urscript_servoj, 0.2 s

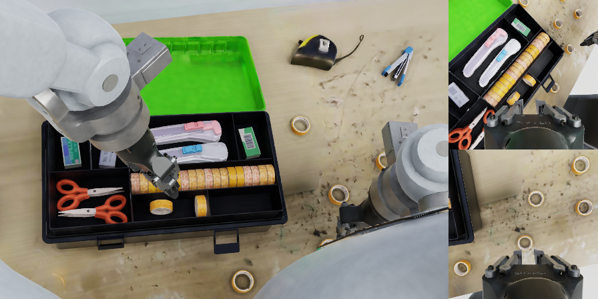R joints -20 29 -72 126 131 2 67, 189 -195 77, 0 1 -100, -27 -96 -1, 21. L joints -42 -56 120 -112 -110 28 6, 293 78 175, -17 -34 -92, -80 -50 33, 23. Camera 26 194 932, 37 -25 -90, -26 -95 16
servoj([-0.3480, 0.5144, -1.2544, 2.2077, 2.2893, 0.0423, 1.1693]) # right
rq_move(201) # right
servoj([-0.7279, -0.9764, 2.0877, -1.9631, -1.9213, 0.4818, 0.1121]) # left
rq_move(197) # left

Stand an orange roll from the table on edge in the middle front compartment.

servoj([-0.3656, 0.5141, -1.2674, 2.1808, 2.2703, 0.0433, 1.1454]) # right
rq_move(200) # right
servoj([-0.7563, -1.1047, 2.1075, -1.9636, -1.8015, 0.4841, 0.1243]) # left
rq_move(199) # left
